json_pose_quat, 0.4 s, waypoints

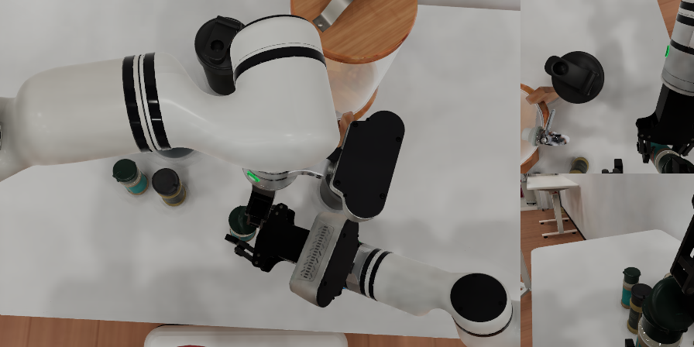R 254 6 147, 34 74 -57, 91 -41 1, 37. L 285 -24 244, 1 -1 -100, -94 34 -1, 58. Camera 154 3 865, 24 -3 -97, -1 -100 3
{"right": {"position": [0.254, 0.006, 0.147], "rotation": [0.247, -0.745, -0.481, -0.391], "gripper": 0.037}, "left": {"position": [0.285, -0.024, 0.244], "rotation": [0.001, 0.573, -0.819, 0.007], "gripper": 0.058}}

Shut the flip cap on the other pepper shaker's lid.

{"right": {"rotation": [0.246, -0.747, -0.480, -0.388], "gripper": 0.000}, "left": {"position": [0.289, -0.002, 0.224], "rotation": [-0.002, 0.576, -0.818, -0.003], "gripper": 0.059}}
